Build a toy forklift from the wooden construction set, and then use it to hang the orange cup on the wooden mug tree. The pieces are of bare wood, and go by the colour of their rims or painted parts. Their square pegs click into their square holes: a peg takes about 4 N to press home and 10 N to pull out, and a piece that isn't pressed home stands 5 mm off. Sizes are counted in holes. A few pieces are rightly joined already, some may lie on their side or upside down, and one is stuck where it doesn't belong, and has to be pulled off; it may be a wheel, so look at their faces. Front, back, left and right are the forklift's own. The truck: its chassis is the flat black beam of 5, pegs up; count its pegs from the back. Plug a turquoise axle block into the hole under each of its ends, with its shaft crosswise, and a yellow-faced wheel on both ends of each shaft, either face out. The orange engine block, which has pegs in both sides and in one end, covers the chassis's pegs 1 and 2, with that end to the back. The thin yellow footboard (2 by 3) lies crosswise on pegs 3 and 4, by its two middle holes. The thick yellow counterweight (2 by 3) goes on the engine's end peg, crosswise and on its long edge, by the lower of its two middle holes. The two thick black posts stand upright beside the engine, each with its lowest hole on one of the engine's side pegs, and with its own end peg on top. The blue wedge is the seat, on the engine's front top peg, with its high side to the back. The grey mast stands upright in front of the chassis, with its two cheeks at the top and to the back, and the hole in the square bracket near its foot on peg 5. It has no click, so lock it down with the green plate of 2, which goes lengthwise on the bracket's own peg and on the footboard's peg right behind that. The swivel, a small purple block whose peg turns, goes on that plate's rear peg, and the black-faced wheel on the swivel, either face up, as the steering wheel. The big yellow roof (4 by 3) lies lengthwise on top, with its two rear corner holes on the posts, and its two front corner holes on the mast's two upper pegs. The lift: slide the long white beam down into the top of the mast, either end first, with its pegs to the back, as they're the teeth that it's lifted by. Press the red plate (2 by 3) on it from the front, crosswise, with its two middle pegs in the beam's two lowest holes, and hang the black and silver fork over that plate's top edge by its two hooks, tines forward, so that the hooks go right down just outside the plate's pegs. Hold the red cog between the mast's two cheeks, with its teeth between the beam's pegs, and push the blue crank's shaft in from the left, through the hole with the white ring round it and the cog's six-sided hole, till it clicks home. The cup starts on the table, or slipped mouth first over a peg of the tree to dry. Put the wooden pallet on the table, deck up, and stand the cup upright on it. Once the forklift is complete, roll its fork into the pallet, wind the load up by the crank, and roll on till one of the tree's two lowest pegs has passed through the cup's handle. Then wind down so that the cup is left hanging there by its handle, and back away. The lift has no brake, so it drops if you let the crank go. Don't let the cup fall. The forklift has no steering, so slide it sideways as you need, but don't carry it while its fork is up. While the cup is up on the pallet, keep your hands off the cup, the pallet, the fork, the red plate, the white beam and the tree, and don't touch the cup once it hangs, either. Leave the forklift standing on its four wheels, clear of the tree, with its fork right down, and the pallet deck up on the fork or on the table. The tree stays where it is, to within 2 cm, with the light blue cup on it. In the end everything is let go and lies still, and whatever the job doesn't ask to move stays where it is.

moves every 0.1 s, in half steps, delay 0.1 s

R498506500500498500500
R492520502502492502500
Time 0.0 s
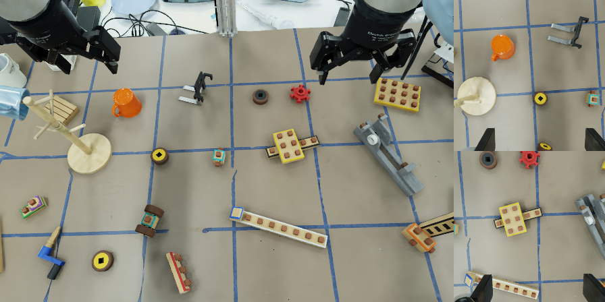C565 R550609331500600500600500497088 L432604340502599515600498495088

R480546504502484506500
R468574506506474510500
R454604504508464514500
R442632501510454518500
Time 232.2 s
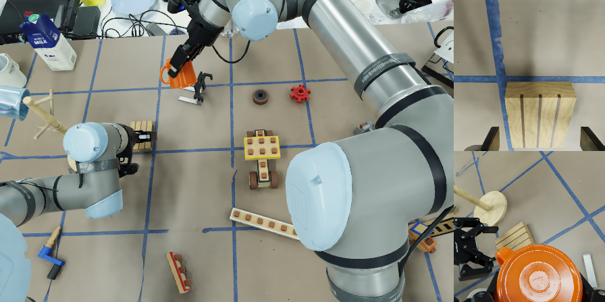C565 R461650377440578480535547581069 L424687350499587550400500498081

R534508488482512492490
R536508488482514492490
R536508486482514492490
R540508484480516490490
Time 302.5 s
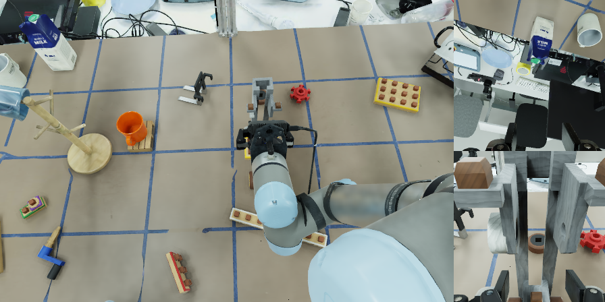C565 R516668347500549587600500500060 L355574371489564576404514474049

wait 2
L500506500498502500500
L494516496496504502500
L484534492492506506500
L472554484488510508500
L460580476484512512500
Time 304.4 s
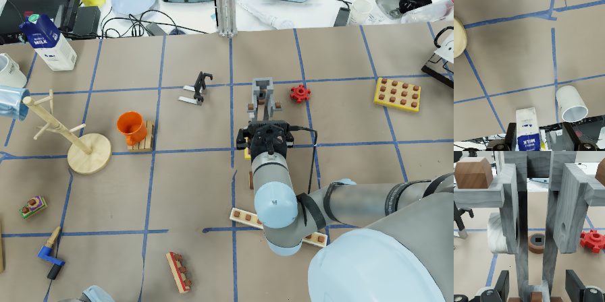C565 R516668347500549587600500500060 L333628345500587550402490517049

L489684356478560498500
L501674356482560494500
L513664358486560492500
L523652362490558490500
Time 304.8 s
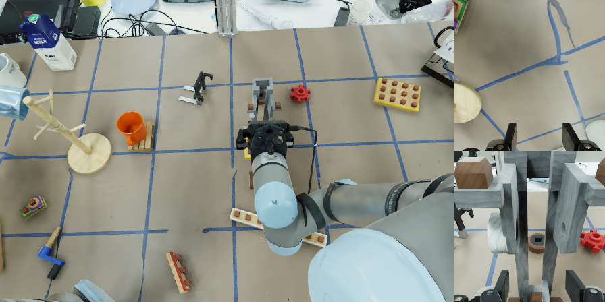C565 R516668347500549587600500500060 L331650328511591540409493541049

L531640368494556488500
L539628376498554486500
L545616384502550486500
L547602394504546486500
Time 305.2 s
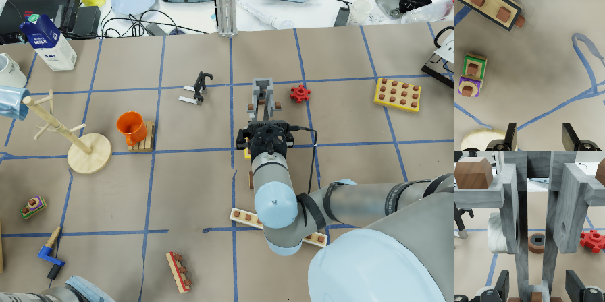C565 R516668347500549587600500500060 L334667312523592533421498562049

L549590403508542486500
L549576415508536486500
L545564428508532488500
L541552440508526490500
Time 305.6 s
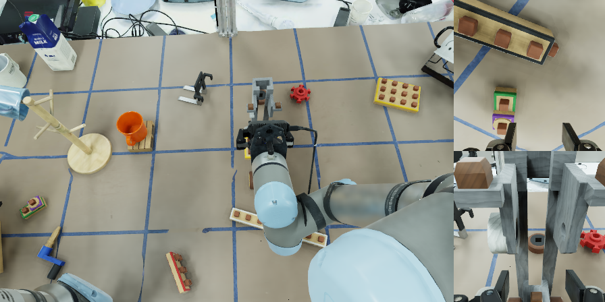C565 R516668347500549587600500500060 L339678300534589530434500575049

L536540454508520492500
L526530468506514494500
L518520480504510496500
L512512488502506496500
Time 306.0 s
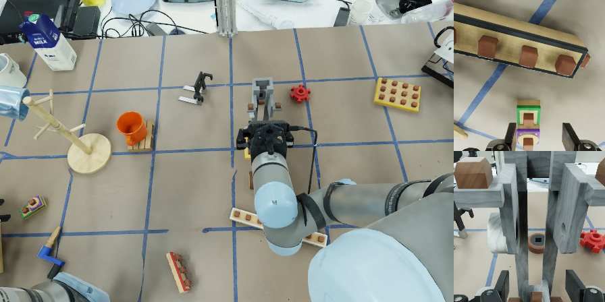C565 R516668347500549587600500500060 L343683294539587529441500581049

L508508494
L506506496
L504504498
L504504498
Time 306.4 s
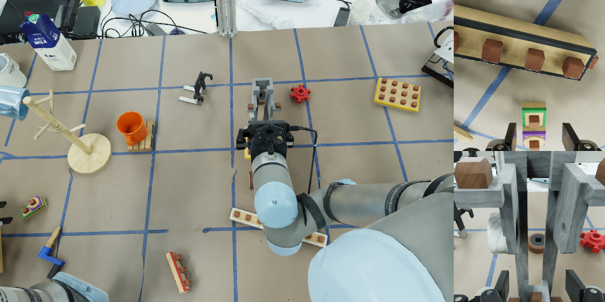C565 R516668347500549587600500500060 L344684293541587529443500582049

hold
hold
hold
hold
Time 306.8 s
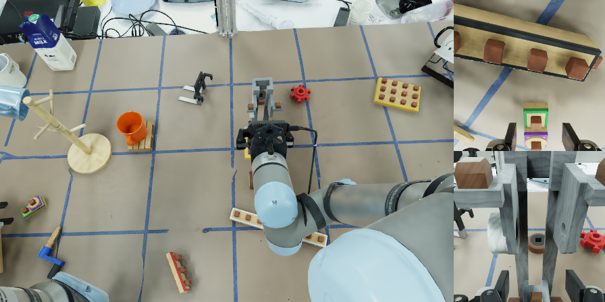C565 R516668347500549587600500500060 L344684293541586529443500582049

hold
L502506502
L504512504
L508520504
L510522506
L512524506
L512524506
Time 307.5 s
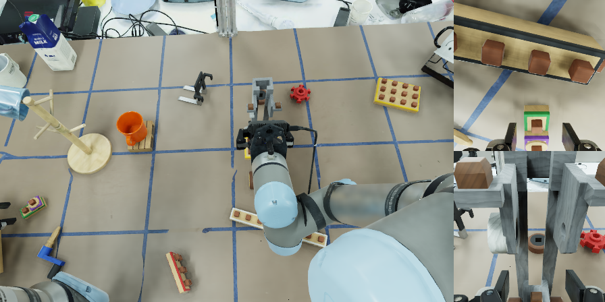C565 R516668347500549587600500500060 L345686293541586529442500582049

L510518506
L508516506
L508514506
L508514506
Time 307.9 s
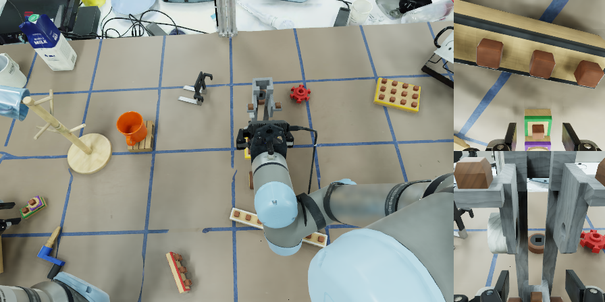C565 R516668347500549587600500500060 L346689294541586529442500582049

L508514506
L508514506
L506512504
L506512504
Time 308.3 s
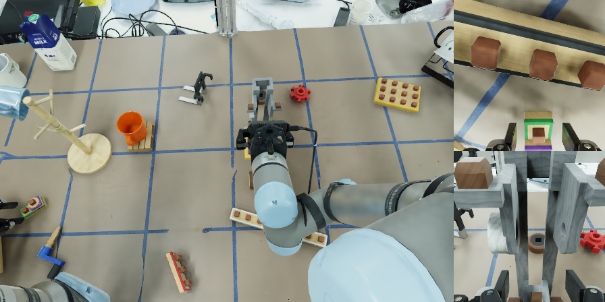C565 R516668347500549587600500500060 L347690294541586529442500582049

L506510504
L506510504
L506508504
L504508504
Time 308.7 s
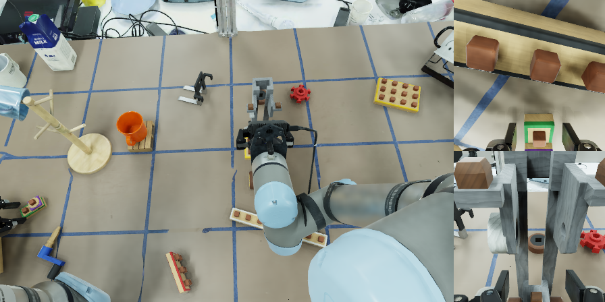C565 R516668347500549587600500500060 L347692295541586529442500582049

L504508504
L504508504
L504508504
L504506504
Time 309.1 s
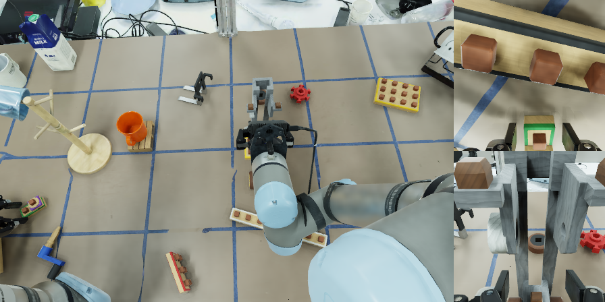C565 R516668347500549587600500500060 L348693295541586529442500582049

L504506504
L504506504
L504508504
L504506504
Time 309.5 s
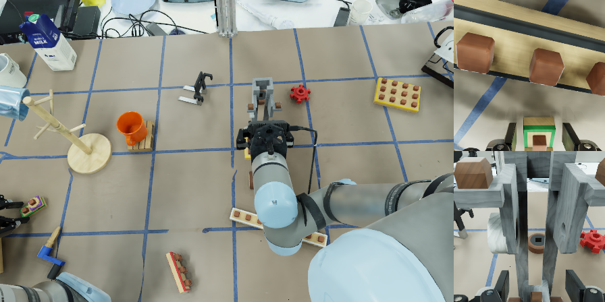C565 R516668347500549587600500500060 L348694295541586529442500582049

L504506502
L504504502
hold
hold
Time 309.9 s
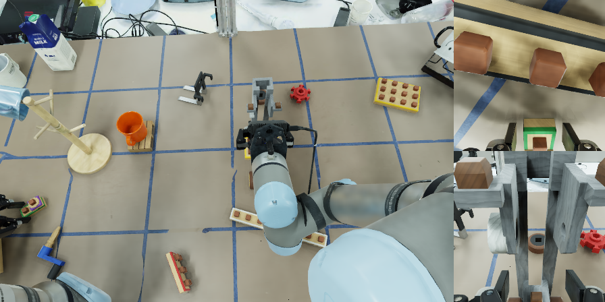C565 R516668347500549587600500500060 L349694295541586529442500582049

hold
hold
L500500500500498500460
L500498500500498500460
L500498500500498500460
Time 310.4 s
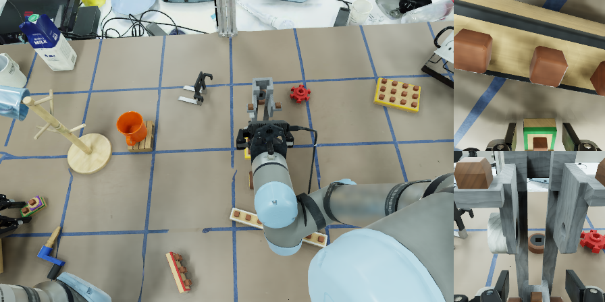C565 R516668347500549587600500500060 L349694296541586529442500582049

hold
L498498500500500500460
L498498500500500500469
L498500500500500500469
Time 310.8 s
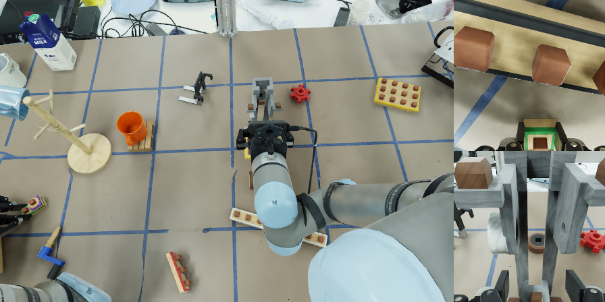C565 R516668347500549587600500500060 L349694296541586529442500581031

L498500500500500500469
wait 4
L500466500
L500430498
L500432498
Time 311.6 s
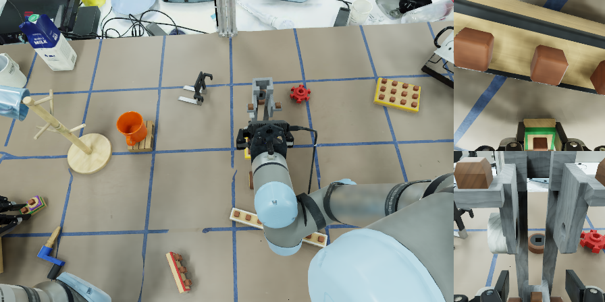C565 R516668347500549587600500500060 L349693296541586529442500581031

L500444498
L500466498
L500482500
L500492500
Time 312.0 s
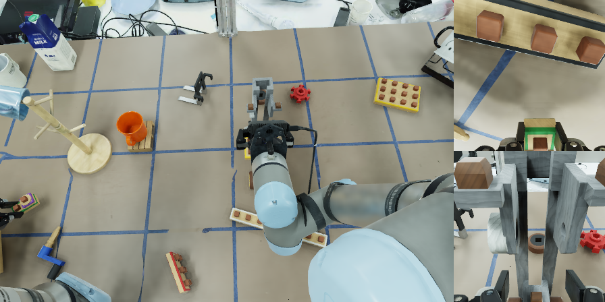C565 R516668347500549587600500500060 L349686295541586529442500581031

hold
hold
hold
hold
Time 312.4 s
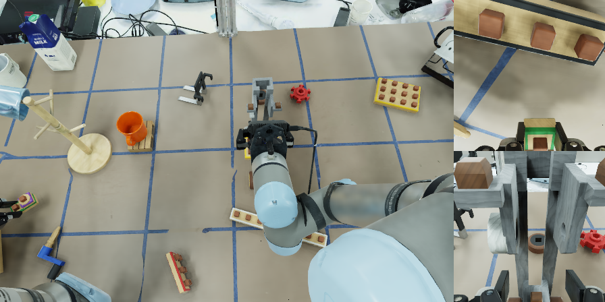C565 R516668347500549587600500500060 L349685295541586529442500581031

hold
L518494502500508502490
L568474505500522506490
L638446505500542512490
L714424494500562516490
L772410471502580522490
L726428470502568518490
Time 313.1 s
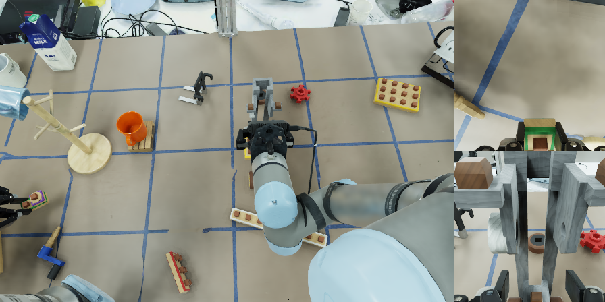C565 R516668347500549587600500500060 L362680296541588523455498589031

L739432444504574518490
L731444422504574518490
L719452410504572518490
L679466416504560514490
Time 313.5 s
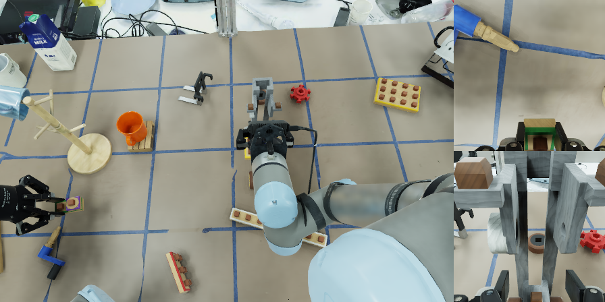C565 R516668347500549587600500500060 L392671291539591512484494599031

L621480437502542510490
L572490457502526506490
L538496476500514502490
L520500488500508502490
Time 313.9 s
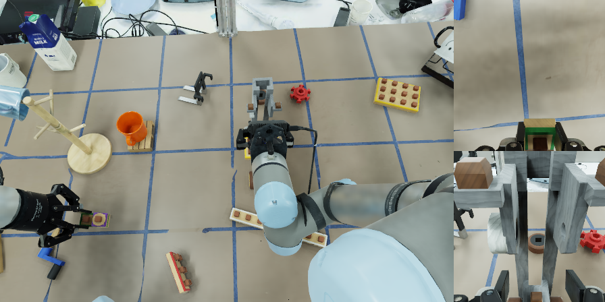C565 R516668347500549587600500500060 L409667283536593505505492600031

L510502492
L506502496
L504502498
hold
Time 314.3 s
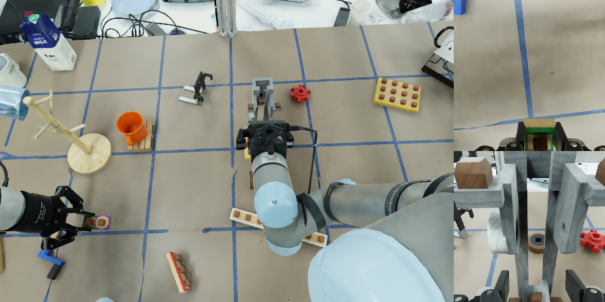C565 R516668347500549587600500500060 L410667282536593504507492599031

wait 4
L502498502500502500490
L512494510500514502490
L528488520500530508490
L550480533500550512490
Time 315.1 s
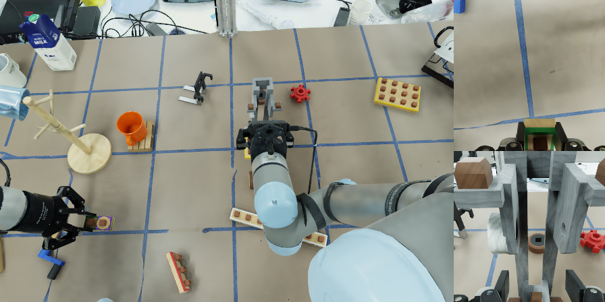C565 R516668347500549587600500500060 L411667282535593504509493599031

L572474545500566518490
L599472557500582522490
L621472563502590524490
L641474567504596526490
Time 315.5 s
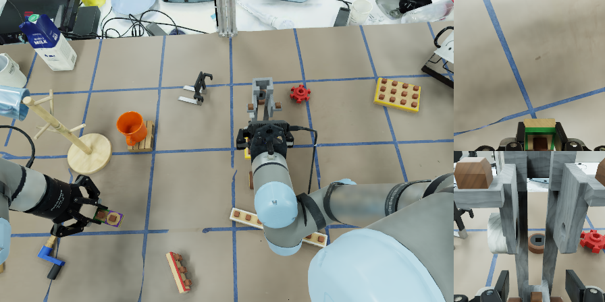C565 R516668347500549587600500500060 L419665286529596495534494594031

L653476562506594524490
L655480554508588522490
L642484543508574518490
L612488531506556514490
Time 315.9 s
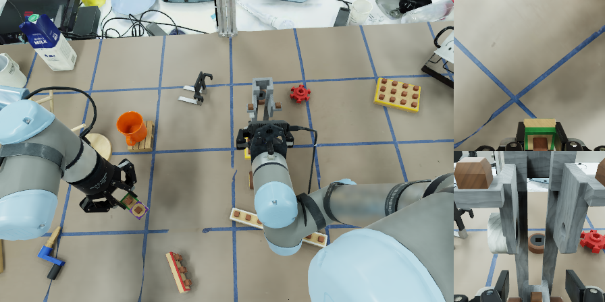C565 R516668347500549587600500500060 L436662294516598488567498574031

L576492519504536510490
L546494512504522506490
L524496506502512504490
L512496504502506502490
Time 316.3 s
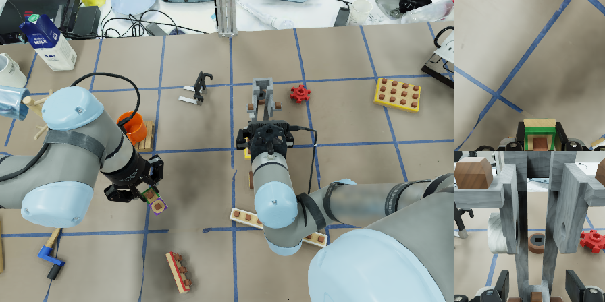C565 R516668347500549587600500500060 L447661296509599488580500560031

L504498502
L502498502
hold
hold
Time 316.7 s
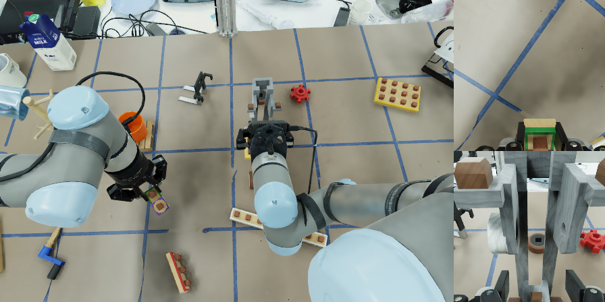C565 R516667347500549587600500500060 L448661297508599488581500559031

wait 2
R466488474498492500500
R387464405492468502500
R300436302484440502500
R316440314486444502500
R358454347488456500500
R344448290486444500500
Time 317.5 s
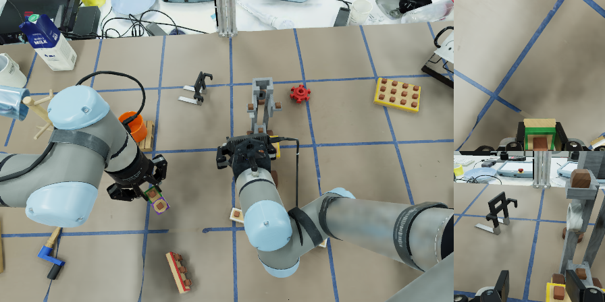C565 R498662331484553583598501518060 L448661297508599488581500558031

R384462335488458500500
R366454273484444500500
R402466323488456500500
R416472329488460500500
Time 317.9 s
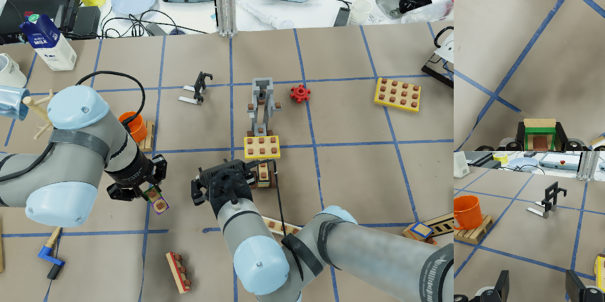C565 R482656309468557575593503537060 L448661297508599488581500559031

R447482381492472500500
R467488422496482500500
R482494456498490500500
R492498478
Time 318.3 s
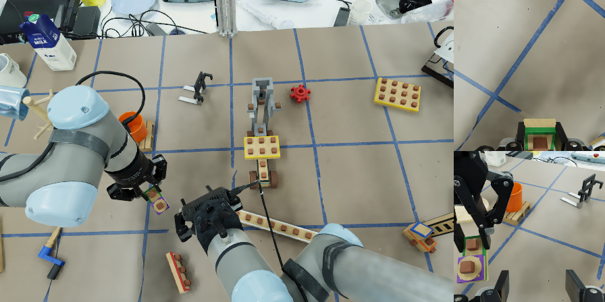C565 R475654293459560568587505549060 L448661297508599488581500559031

R496498488
R498500494
hold
hold
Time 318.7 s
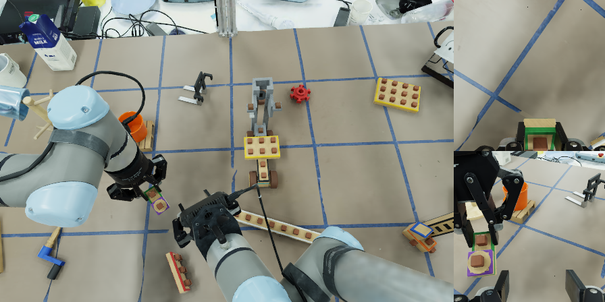C565 R474653291457560568586505550060 L448661297508599488581500559031

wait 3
R466498488500494496500
R402494461498484490500
R369490443498478486500
R385492449498480488500
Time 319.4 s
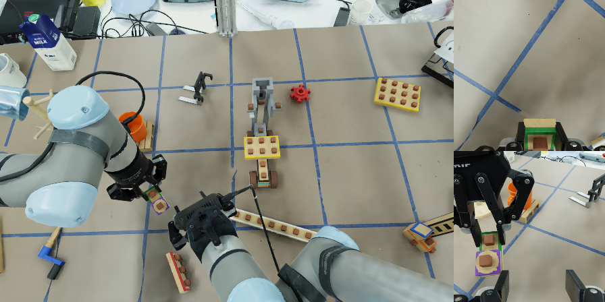C565 R470653290457561566585504552060 L448661297508599488581500559031

R418494461500486490500
R454498476500492494500
R476500488
R488502496
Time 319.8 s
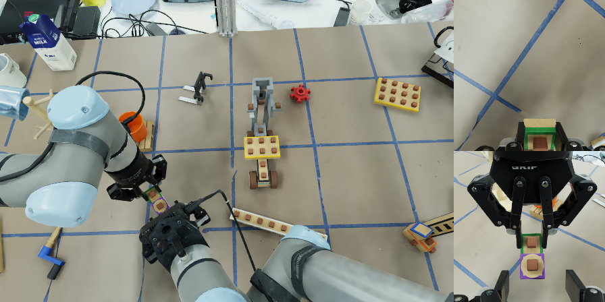C565 R458652284455563563581500558060 L448661297508599488581500559031

R494502498
hold
hold
hold
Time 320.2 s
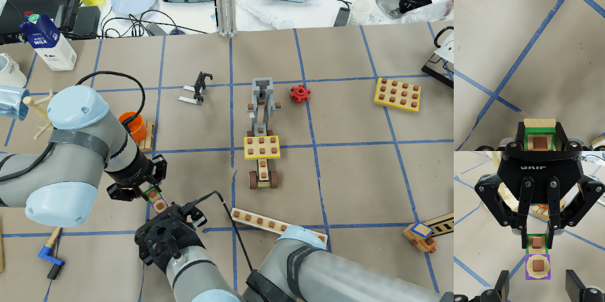C565 R457652284455563563581500559060 L448661297508599488581500559031

hold
hold
R498504508500500502488
R496508512500500502488
R492512518502500502488
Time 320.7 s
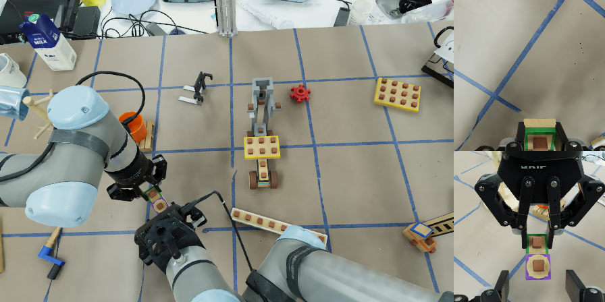C565 R457653284455563563581500559060 L448661297508599488581500559031

R490514520
R488514522502500502494
R488512520
R490510516
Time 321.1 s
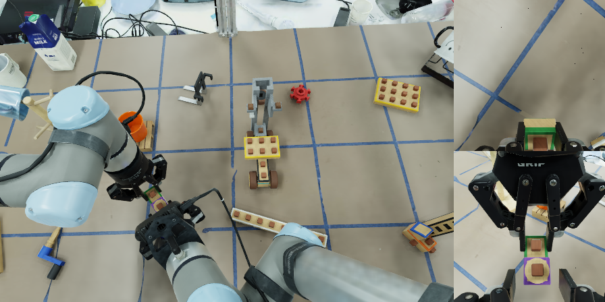C565 R456654286454563563581500558048 L448661297508599488581500559031

R492508514
R492508512
R492508512
R492510512
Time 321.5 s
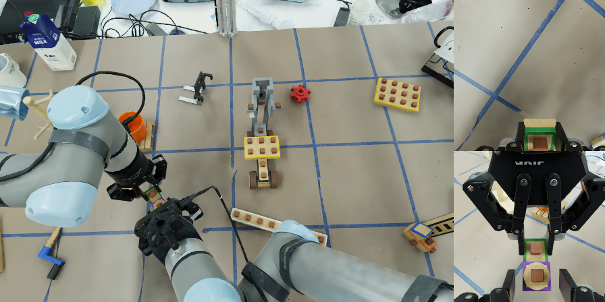C565 R455655288454562563581500558048 L448661297508599488581500559031

R492510510
R492508510
R492508508
R494506508
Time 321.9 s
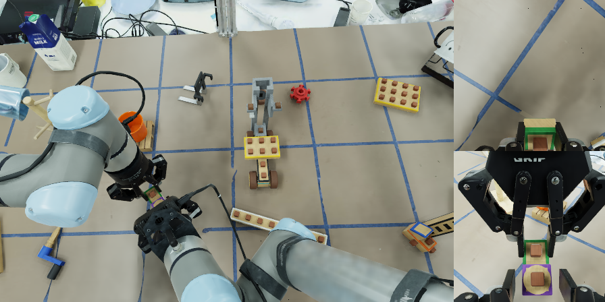C565 R454657289454562563581500558048 L448661297508599488581500559031

R494506508
R496504508
R496504506
R496504506
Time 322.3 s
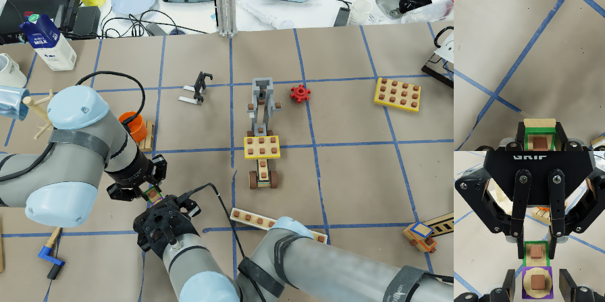C565 R453658290454562563581500558048 L448661297508599488581500559031

R496504506
R494504506
R494504506
R494504506
